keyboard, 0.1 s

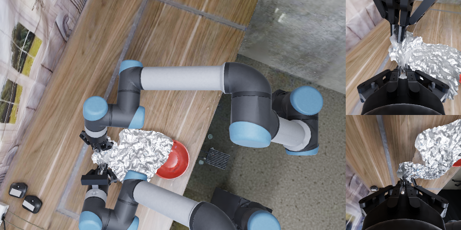R -285 1329 75, -16 91 -39, 93 0 -37, 8. L -273 1390 3, -2 76 65, 100 2 1, 12. Camera 1511, 0 99 15, 100 0 0

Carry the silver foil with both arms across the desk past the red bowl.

R> a3 f2 s6 x8 L> a3 f2 s5 x12
